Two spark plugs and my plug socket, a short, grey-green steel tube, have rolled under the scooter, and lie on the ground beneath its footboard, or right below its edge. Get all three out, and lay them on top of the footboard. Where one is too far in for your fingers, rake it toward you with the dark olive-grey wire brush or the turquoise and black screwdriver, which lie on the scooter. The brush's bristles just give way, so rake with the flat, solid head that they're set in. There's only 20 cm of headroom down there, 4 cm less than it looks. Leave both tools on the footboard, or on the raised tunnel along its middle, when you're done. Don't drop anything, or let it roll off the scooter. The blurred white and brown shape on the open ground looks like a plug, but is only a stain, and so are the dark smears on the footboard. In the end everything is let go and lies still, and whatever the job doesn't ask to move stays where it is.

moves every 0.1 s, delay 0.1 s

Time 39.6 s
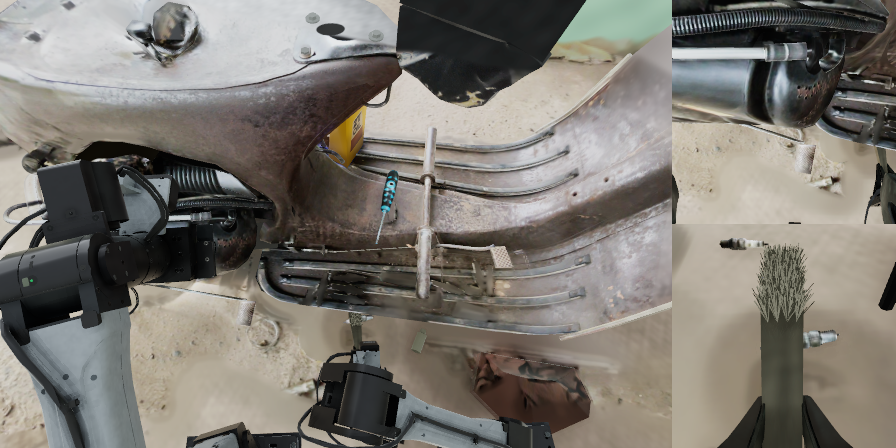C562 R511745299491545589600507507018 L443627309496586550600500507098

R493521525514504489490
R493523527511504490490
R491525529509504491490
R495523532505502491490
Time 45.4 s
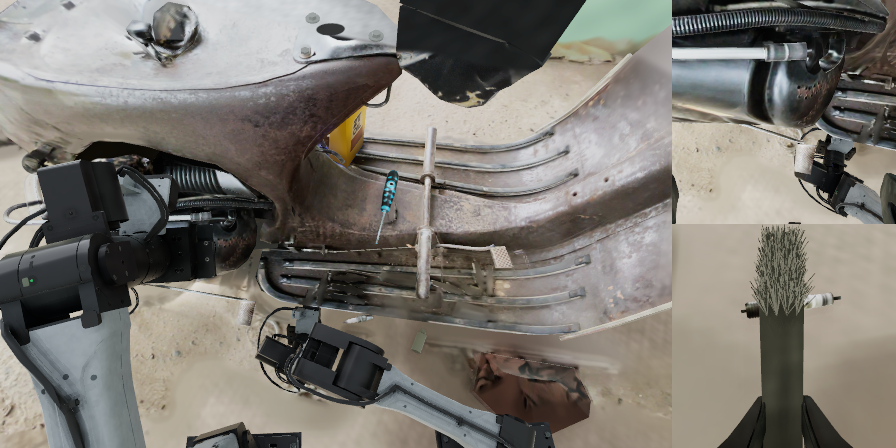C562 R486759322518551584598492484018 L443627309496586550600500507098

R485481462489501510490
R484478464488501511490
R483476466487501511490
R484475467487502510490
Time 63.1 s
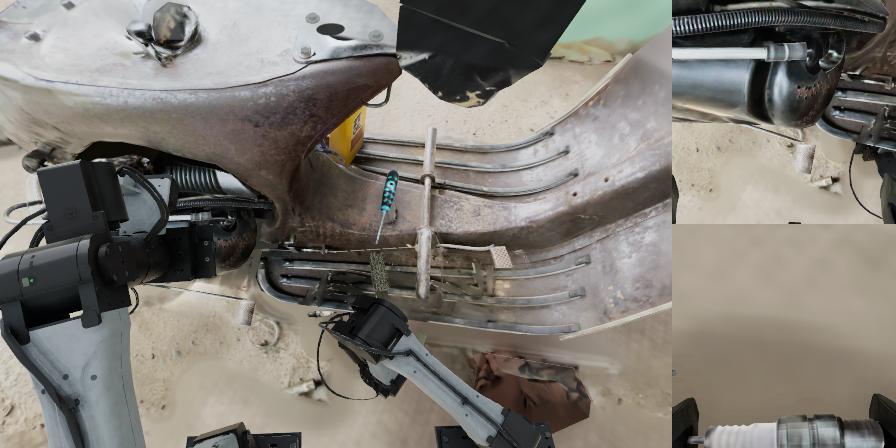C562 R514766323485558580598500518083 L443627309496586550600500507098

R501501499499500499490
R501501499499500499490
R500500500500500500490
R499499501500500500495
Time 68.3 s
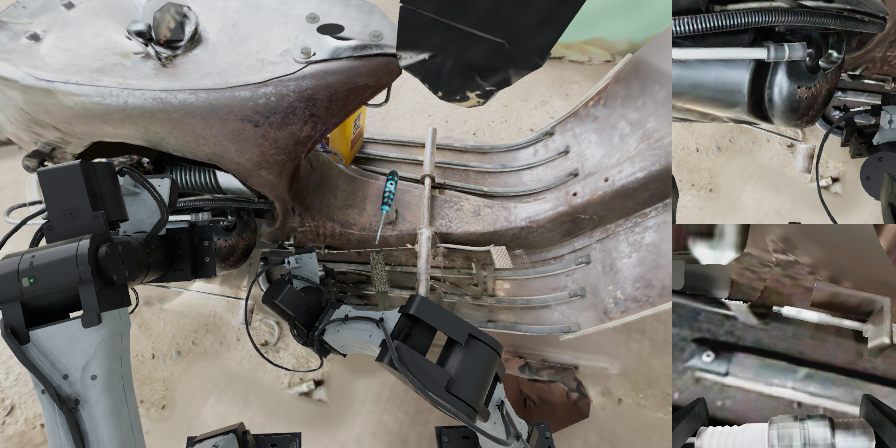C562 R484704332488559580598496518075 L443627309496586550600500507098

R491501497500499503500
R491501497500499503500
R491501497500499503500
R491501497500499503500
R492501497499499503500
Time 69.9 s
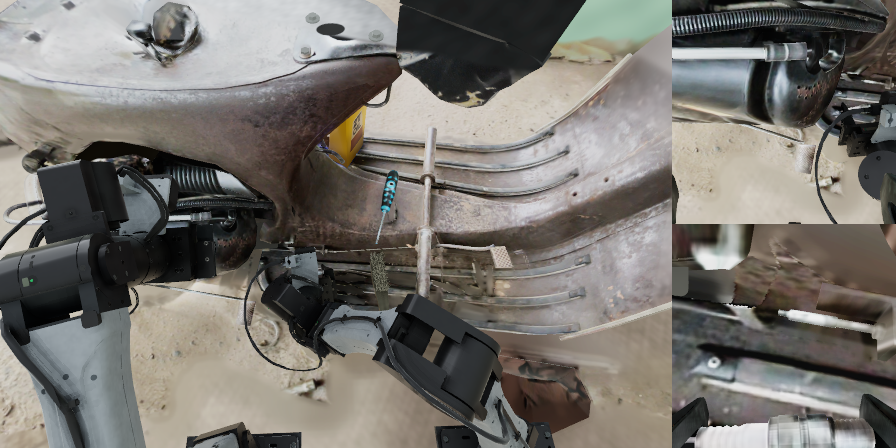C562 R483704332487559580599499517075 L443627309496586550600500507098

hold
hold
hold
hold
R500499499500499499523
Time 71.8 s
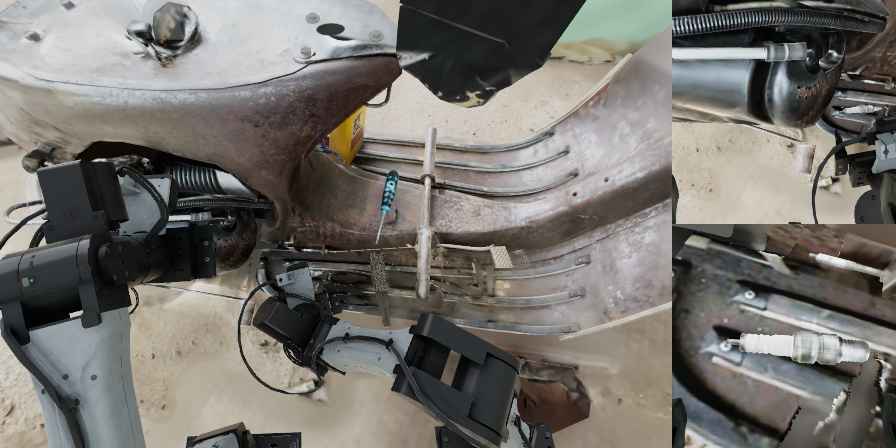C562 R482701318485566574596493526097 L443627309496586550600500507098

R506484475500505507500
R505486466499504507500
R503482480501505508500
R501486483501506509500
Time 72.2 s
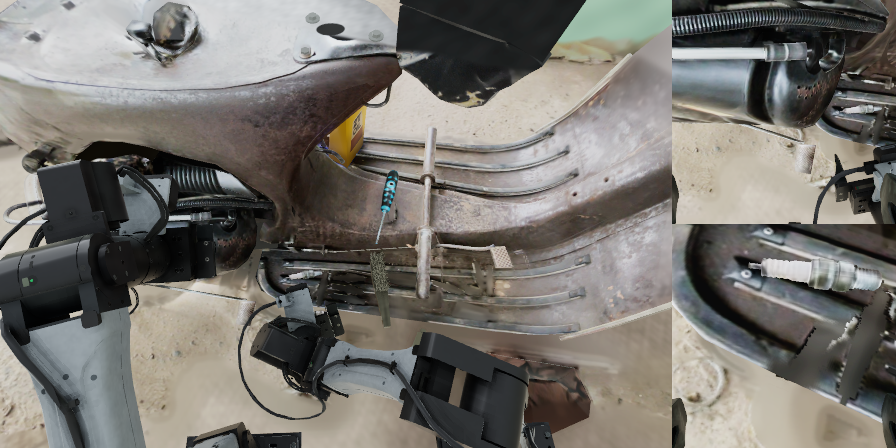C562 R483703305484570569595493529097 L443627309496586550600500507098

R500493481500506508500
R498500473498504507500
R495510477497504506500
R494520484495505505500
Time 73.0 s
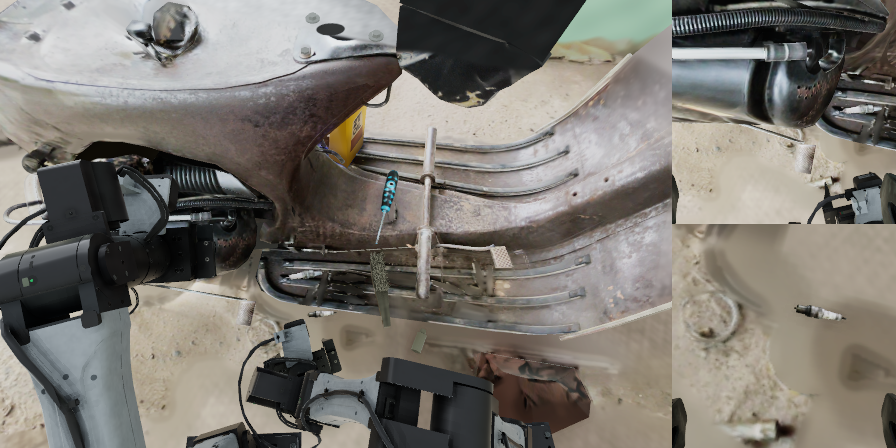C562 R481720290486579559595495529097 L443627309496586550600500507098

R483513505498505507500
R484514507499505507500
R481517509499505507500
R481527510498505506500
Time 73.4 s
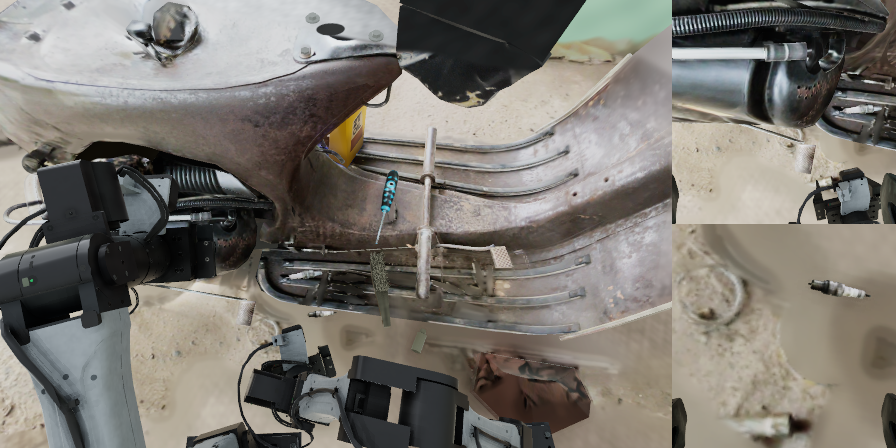C562 R478729289486582555596496529097 L443627309496586550600500507098

R487517510499505505500
R488516514499506506500
R484518518499506507500
R484527519499506507500
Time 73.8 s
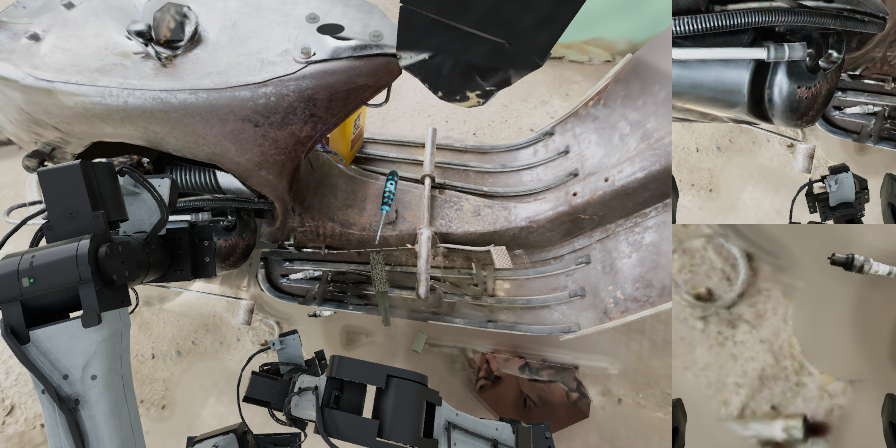C562 R475740288487585551595497530097 L443627309496586550600500507098

R491518519500506505500
R496518521502507505500
R494519525504508507500
R495527527504509507500
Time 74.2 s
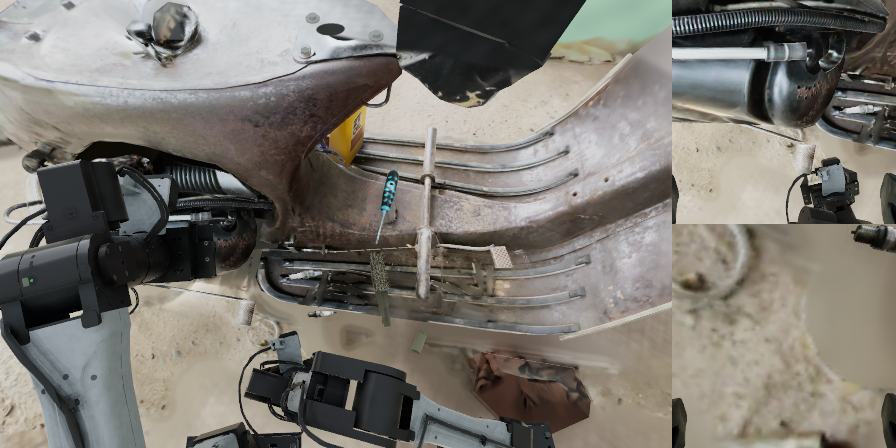C562 R473752290485586549596500528097 L443627309496586550600500507098

R508527532508511506500
R513522537512513506500
R516515540514513505500
R519503548516514503500
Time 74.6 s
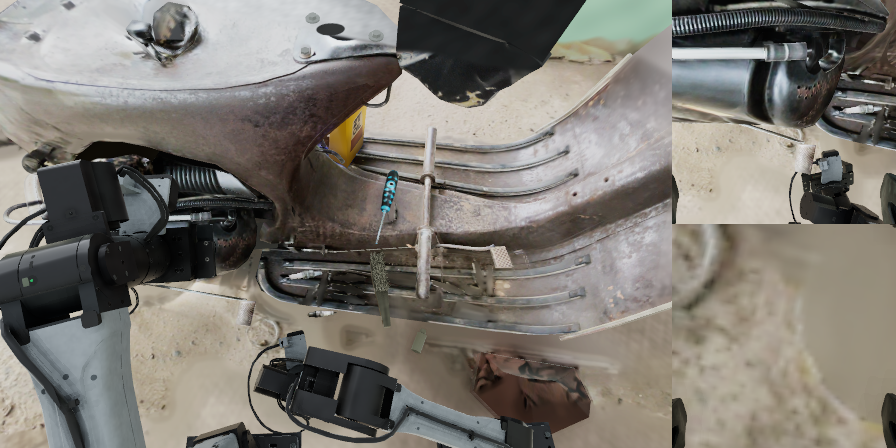C562 R477765294486584553597502523097 L443627309496586550600500507098

R520491555517514503500
R500500500500500500500
R500500500500500500500
R496499495
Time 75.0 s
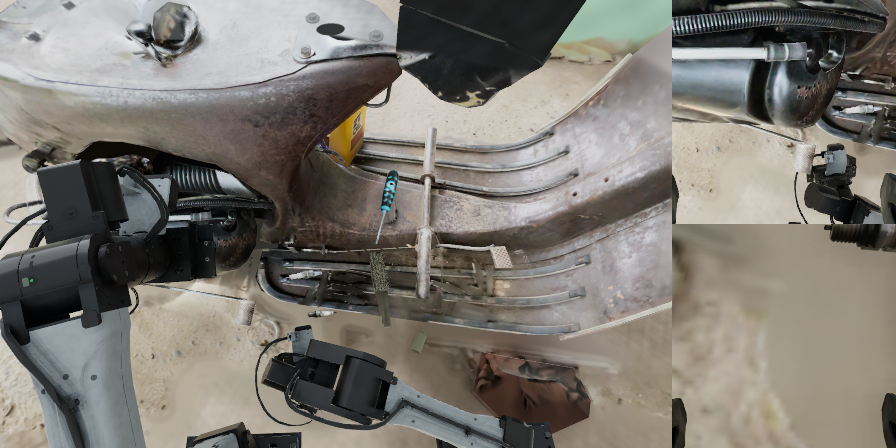C562 R479766298487581557598501521097 L443627309496586550600500507098

R496498499
R498499500
R498498500
R498499500
R498499500
R498499500
R498499500
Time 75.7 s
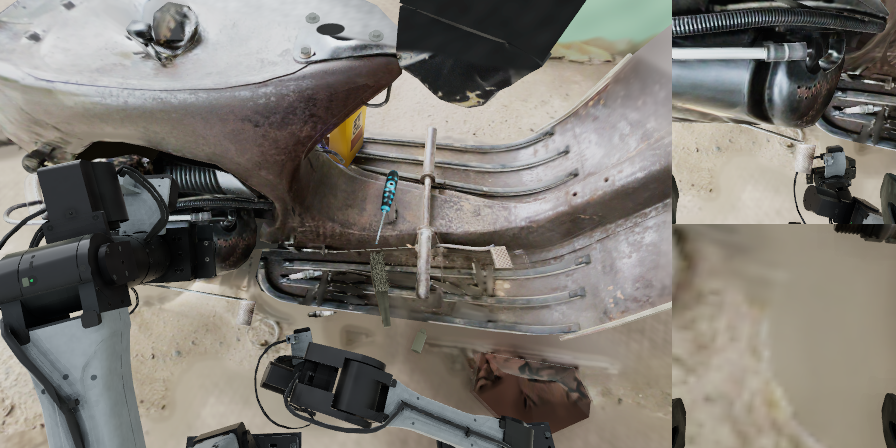C562 R478766297487582556598501521097 L443627309496586550600500507098

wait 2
R500489502501501501500
R501480503502502501500
R506474515506505501500
R508468529511508501500
R510469544517511502500
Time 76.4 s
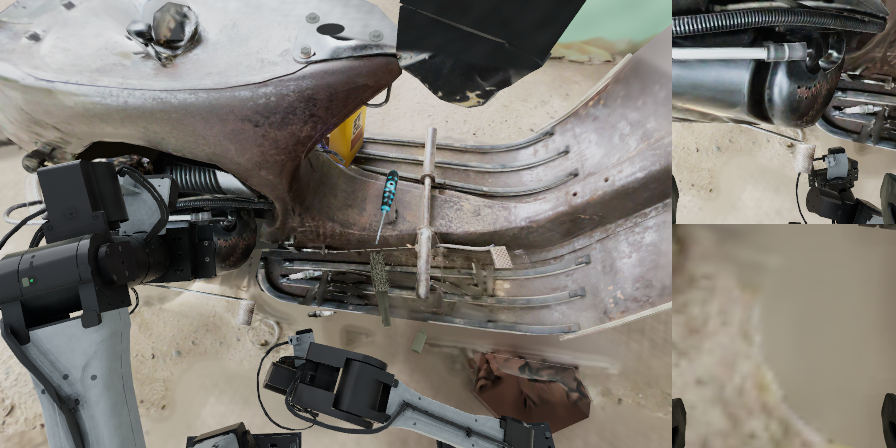C562 R480766296488583554597500522097 L443627309496586550600500507098

R512471554520513503500
R514475550519512500500
R518482544516510497500
R517487539515509497500
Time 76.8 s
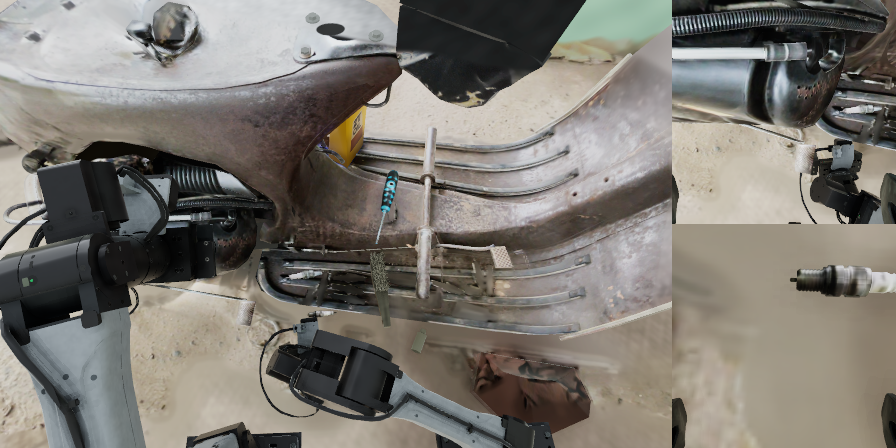C562 R481762305488577563599503515097 L443627309496586550600500507098

R518491537513508497500
R520495534512508495500
R517496526510507495500
R513494524510506496500
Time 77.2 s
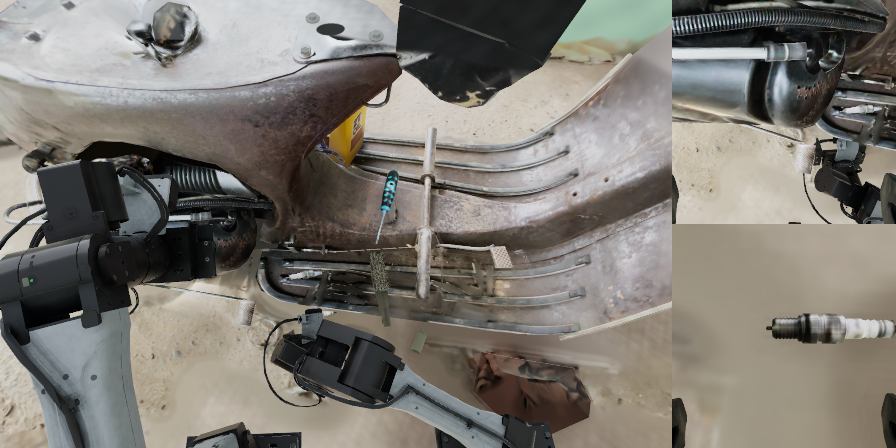C562 R485762312490573567599502512097 L443627309496586550600500507098

R510492525509506497500
R511492526509506497500
R512493526509506497500
R512494525509506497500
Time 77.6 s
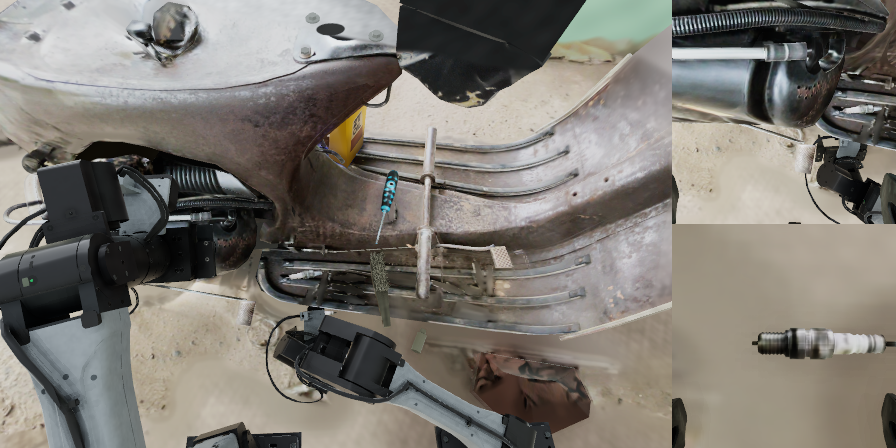C562 R485762315490572568599502512097 L443627309496586550600500507098

R511495524508506497500
R510494523508506497500
R509492520508506498500
R508492517508505498500
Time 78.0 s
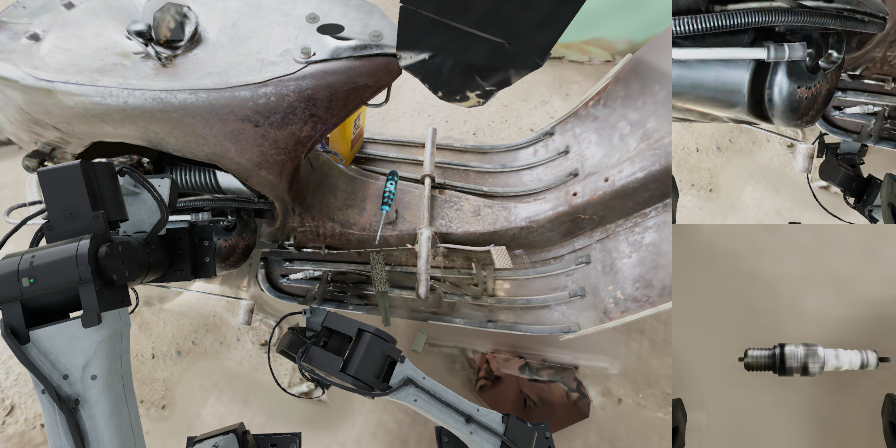C562 R486763317491572569599502511097 L443627309496586550600500507098

R508492516507505498500
R509493515507506497500
R510493515507506497500
R509494514506505497500
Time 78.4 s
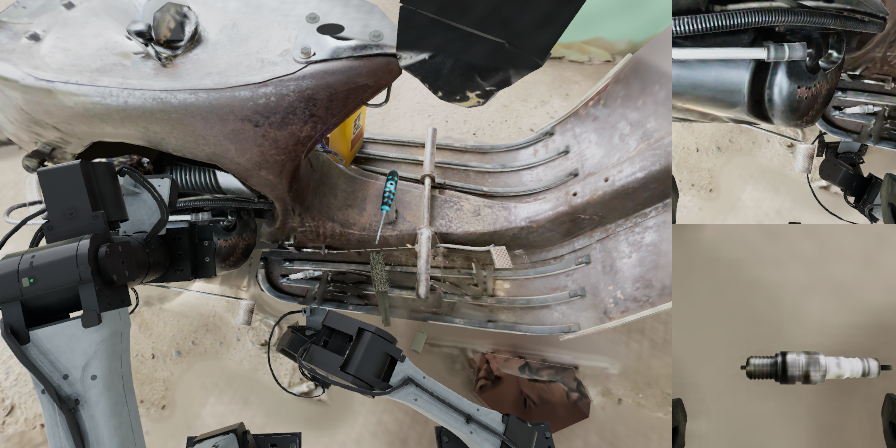C562 R486762318491571570599502511097 L443627309496586550600500507098

R507495510505504498500
R504496506504503498500
R501497502
hold
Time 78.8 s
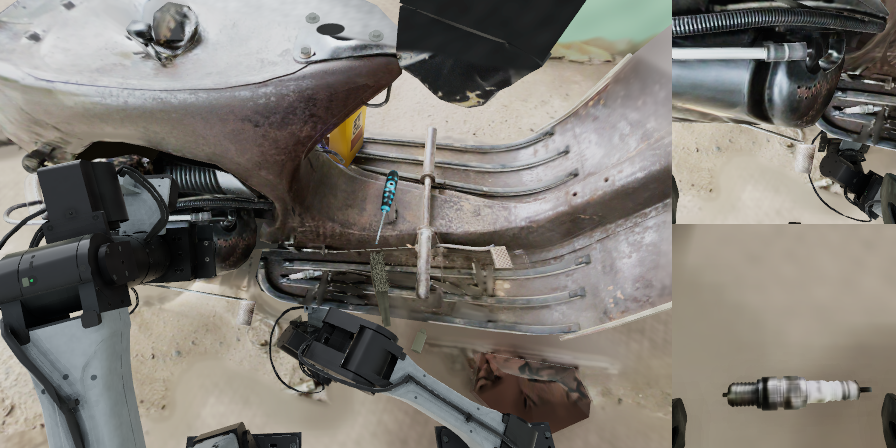C562 R488761321495567574600499507097 L443627309496586550600500507098

hold
R499501498
R499501498
hold
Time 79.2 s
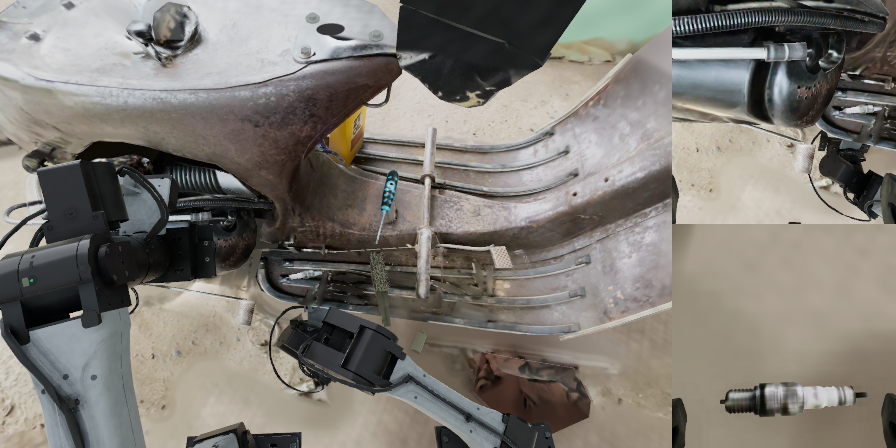C562 R488761322496567575600499506097 L443627309496586550600500507098

hold
R500505502498499501500
R500508505497498501500
R499510505496497500500
R499510507496497500500
R498509507496496501500
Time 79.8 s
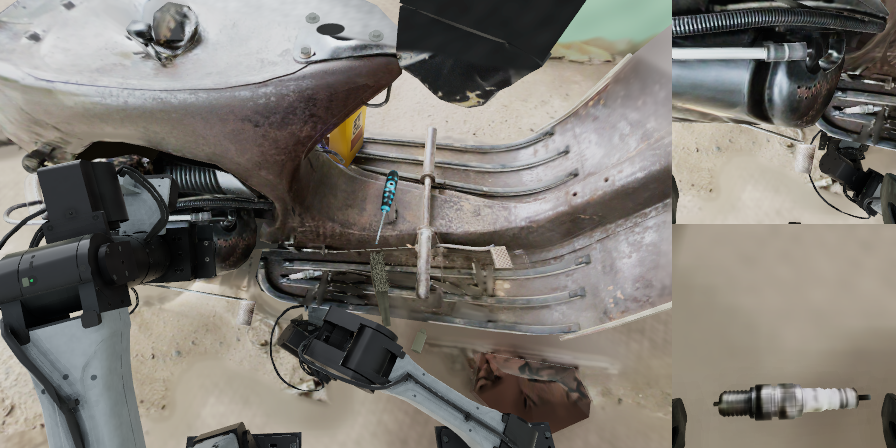C562 R489763323496568573600498506097 L443627309496586550600500507098

R498509506496496501500
R499509505496496501500
R497507504497496501500
R496504503498497501500
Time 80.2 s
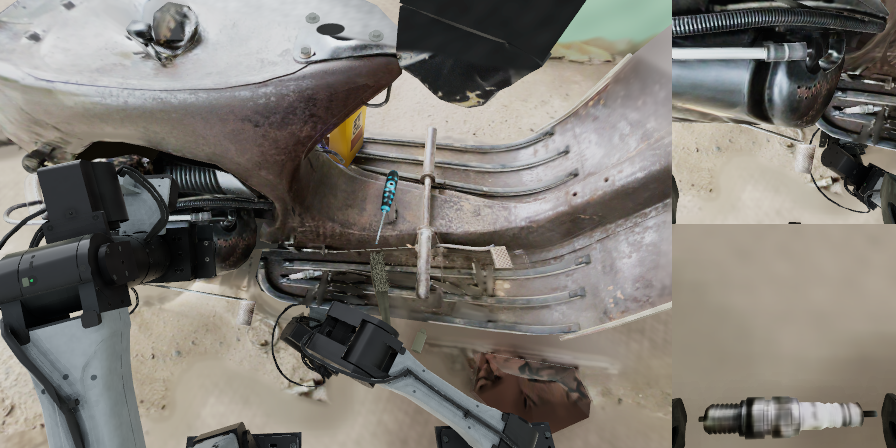C562 R489766325496570571600498508097 L443627309496586550600500507098

R495502502498497501500
R497502501498498501500
R498502501
R499502501
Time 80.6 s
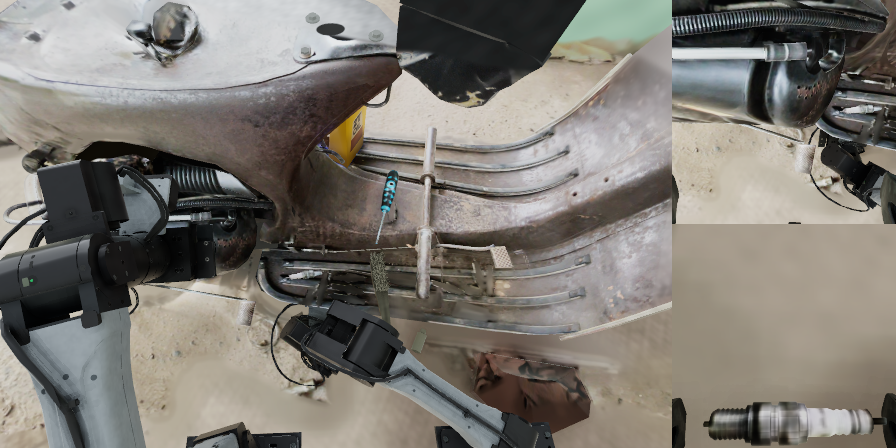C562 R488766325495570571600498509097 L443627309496586550600500507098

R499502501
hold
hold
hold
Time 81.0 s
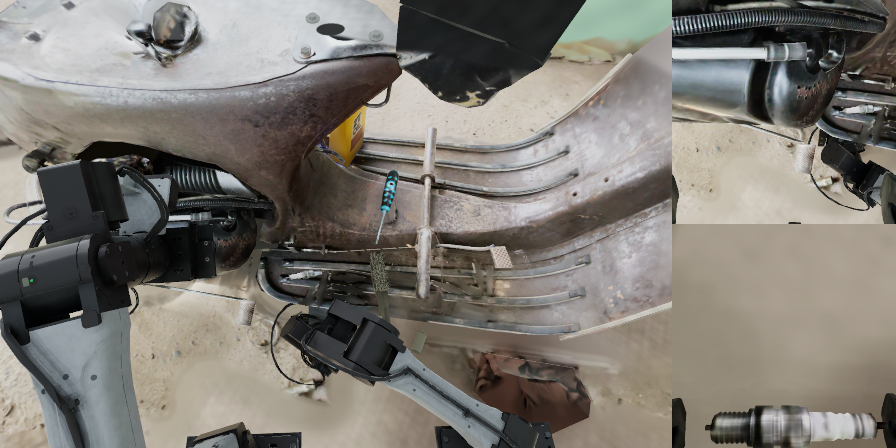C562 R488766325494571570600499510097 L443627309496586550600500507098

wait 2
R501500499500499500495
R501499499500499500495
R502499499500500500490
R503499498500500500490
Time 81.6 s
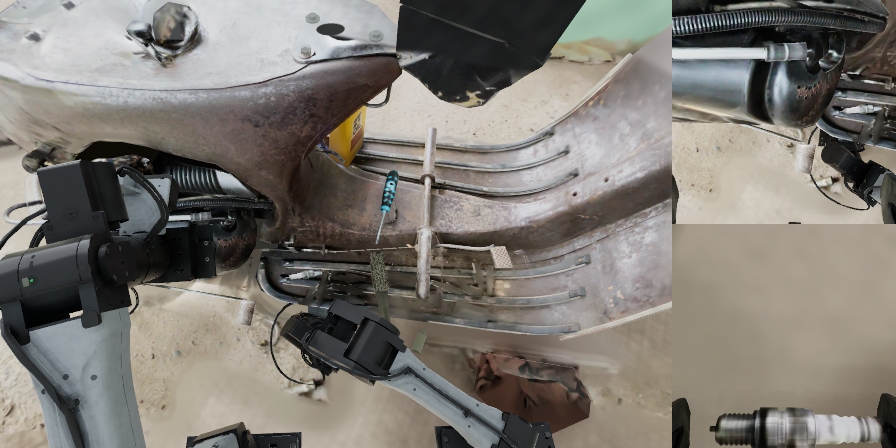C562 R487766325492571570599500511091 L443627309496586550600500507098

R503498498500501499490
R504498499500501499490
R504498499501501499490
R504498499501501499490
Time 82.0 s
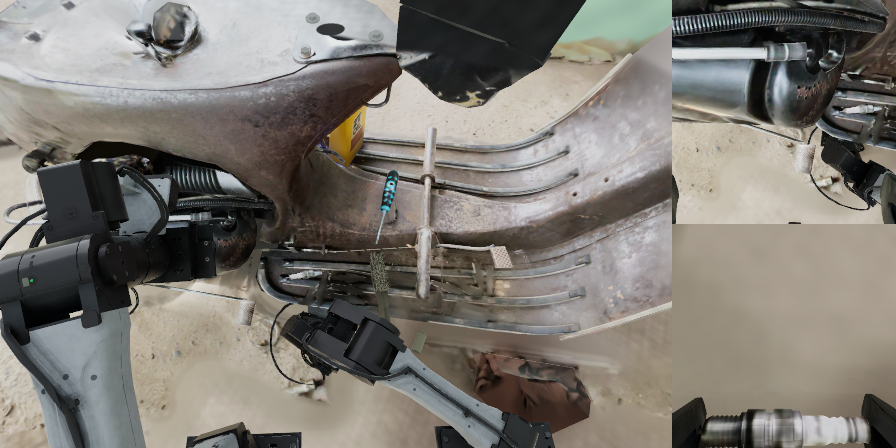C562 R487766325492571570599500512075 L443627309496586550600500507098

R504498499500501499490
R503498499500501499490
R503498499500501499495
R503498499500501499495
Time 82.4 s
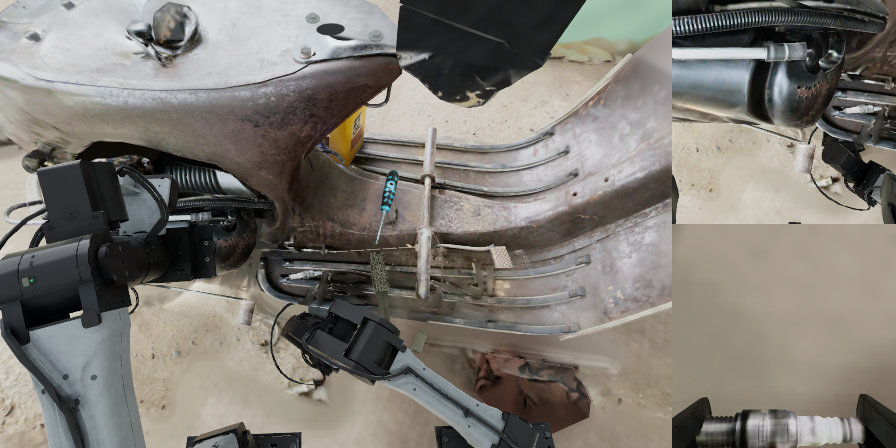C562 R488766325492571570599500511072 L443627309496586550600500507098

R502498500500501500495
R500498500501501500505
hold
R499498501
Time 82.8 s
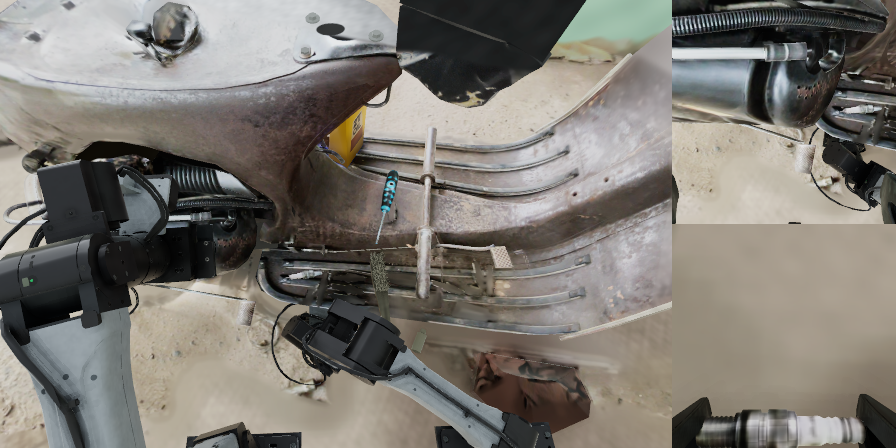C562 R488766325493571570599499511072 L443627309496586550600500507098

R498498501
R498498501
R498499501
R498499501
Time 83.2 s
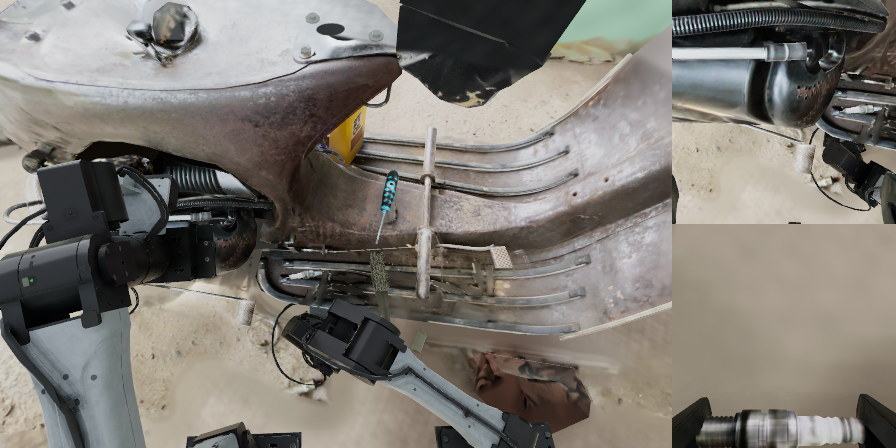C562 R489766325494571570599499510072 L443627309496586550600500507098

R498499500
R497496486500498500500
R497492472500497500500
R496489460499496500500
R490489468500496502500
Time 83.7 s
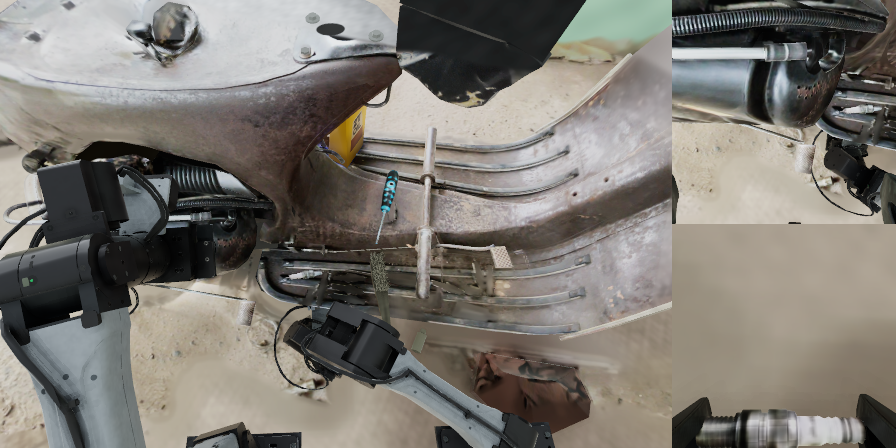C562 R491765320495572570599496511072 L443627309496586550600500507098

R488487470500496504500
R490483469501496504500
R490480464501496505500
R485481474502497506500
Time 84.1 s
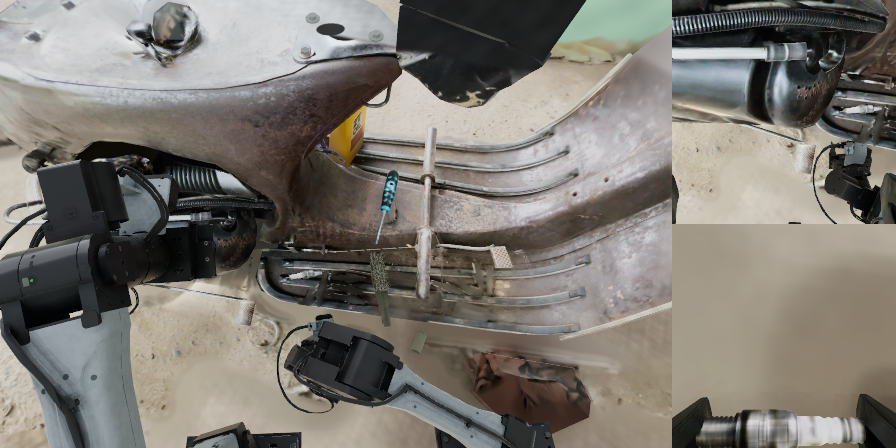C562 R493764305494574567598492518072 L443627309496586550600500507098

R488469473502496507500
R493457467501495507500
R492439473501495507500
R486429485501496508500
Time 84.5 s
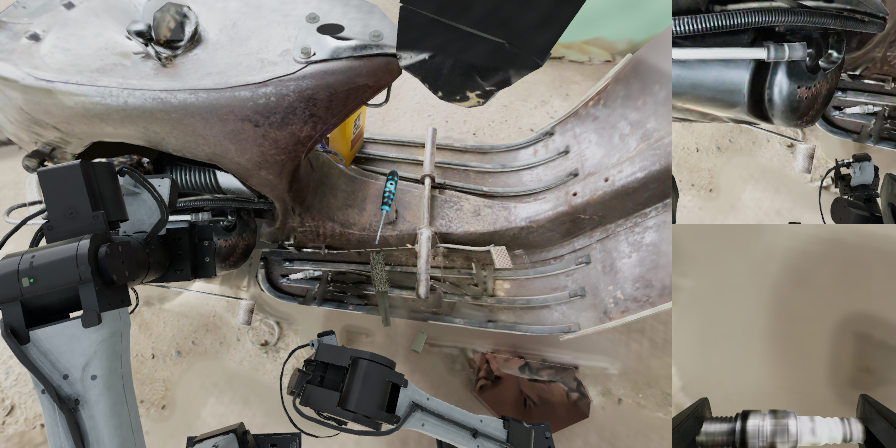C562 R495754294489575566597492525072 L443627309496586550600500507098

R485424498501499508500
R485424502501500507500
R487426503502500507500
R489426504503500507500
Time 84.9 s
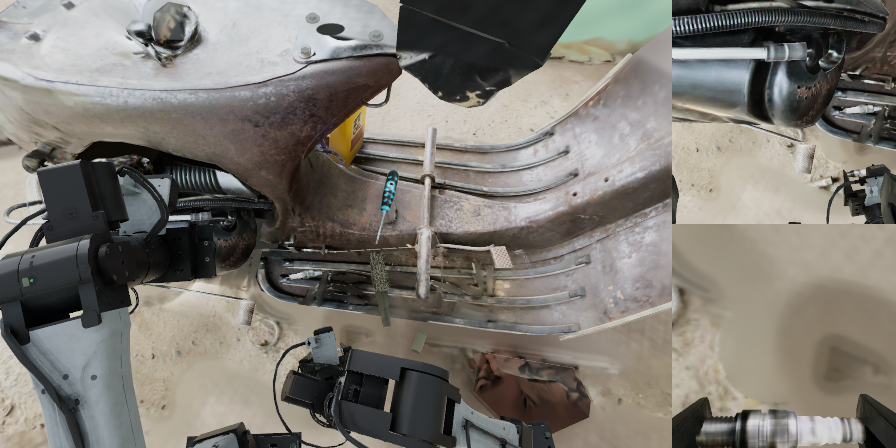C562 R494730294487574566597494525072 L443627309496586550600500507098

R493427507503500507500
R495427511503500506500
R499430521504501506500
R501433531504501506500
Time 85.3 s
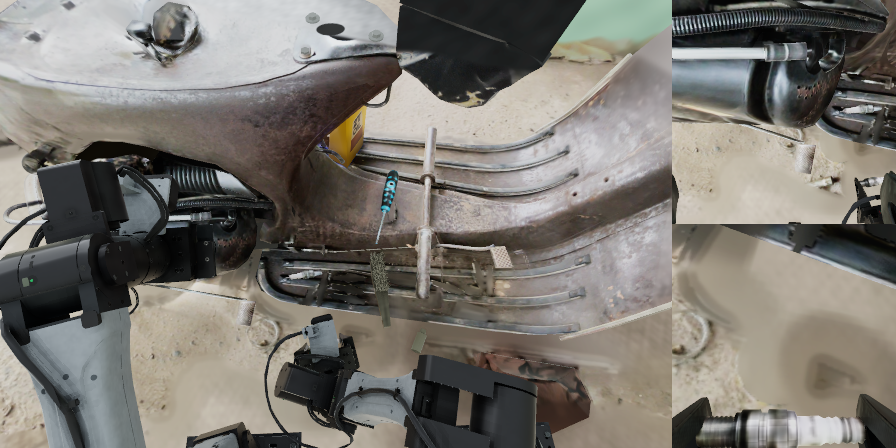C562 R494710295486573567597496525072 L443627309496586550600500507098

R500449541503502505500
R496464544502500505500
R495476544501499504500
R492484530500497503500
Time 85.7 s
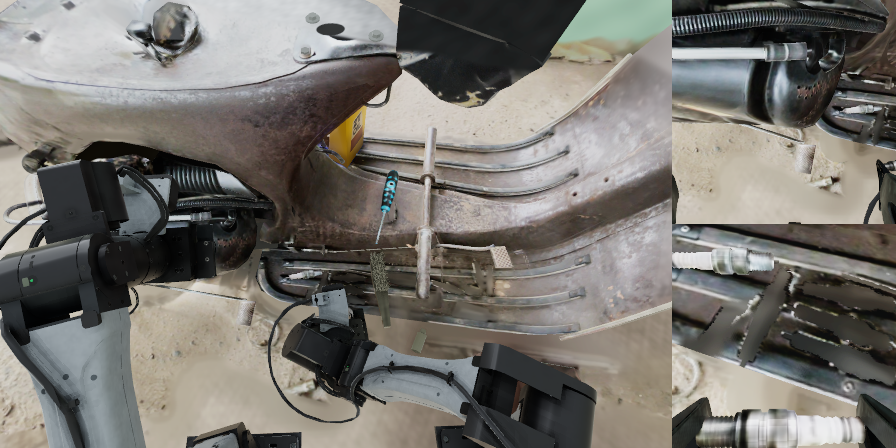C562 R499698307490571569598496519072 L443627309496586550600500507098

R489489531501497505500
R489495533501497505500
R492500535500498504500
R492504531499498502500
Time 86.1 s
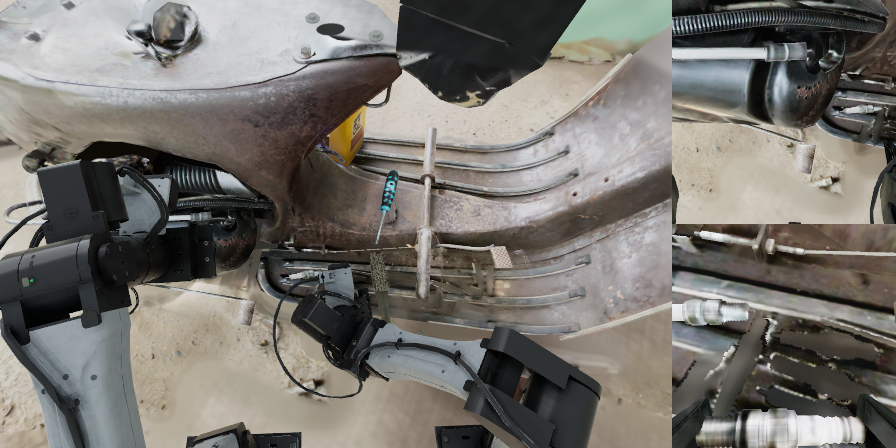C562 R502697318490571570599497516072 L443627309496586550600500507098

R489502523499497502500
R486503516500497504500
R485505511501496504500
R486508508500497504500
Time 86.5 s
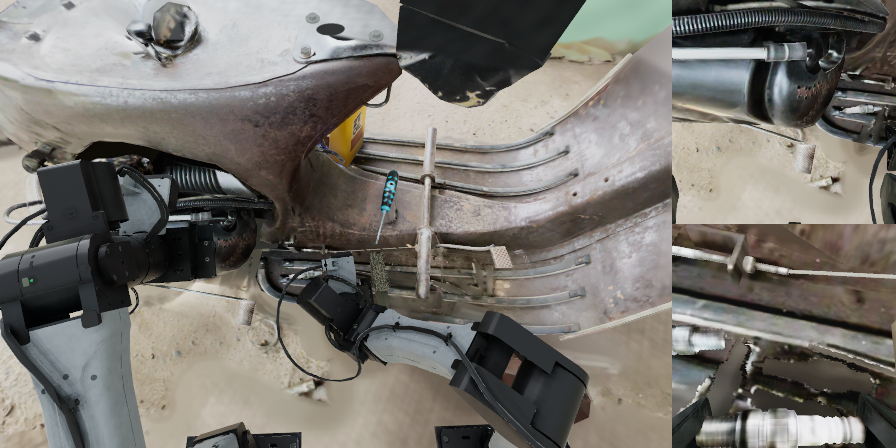C562 R502699322491571569599497516072 L443627309496586550600500507098

R489508506500497503500
R491509505499498502500
R492510504
R493512504
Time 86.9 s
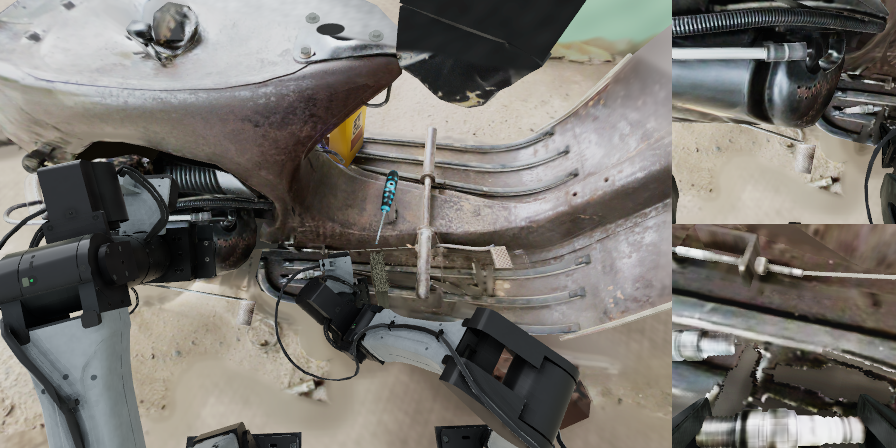C562 R501701323489571570598498517072 L443627309496586550600500507098

R493511504500498502500
R493508504500498503500
R495508502
R497508501
